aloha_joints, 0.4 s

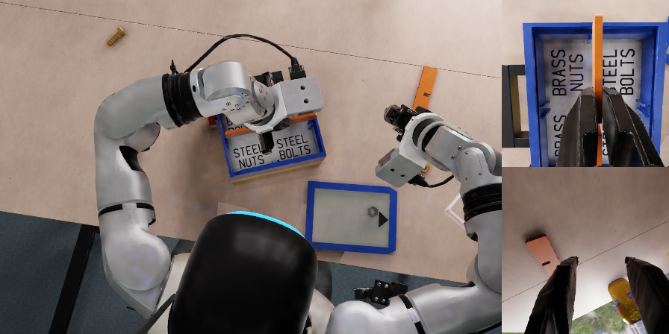R joints -87 -70 85 14 -35 -38 25, 354 -152 86, 42 30 -86, 10 92 37, 37. L joints -85 44 -57 0 -94 81 12, 286 26 103, 19 -35 -92, -86 -50 1, 5. Camera 56 7 920, 17 6 -98, 30 -95 0
[-1.490, 0.759, -0.990, -0.004, -1.637, 1.410, 0.216, 0.06, -1.511, -1.226, 1.483, 0.247, -0.616, -0.669, 0.429, 0.46]

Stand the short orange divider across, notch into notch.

[-1.531, 0.785, -1.066, -0.007, -1.641, 1.357, 0.170, 0.00, -1.598, -1.052, 1.565, 0.543, -0.831, -0.827, 0.403, 0.46]
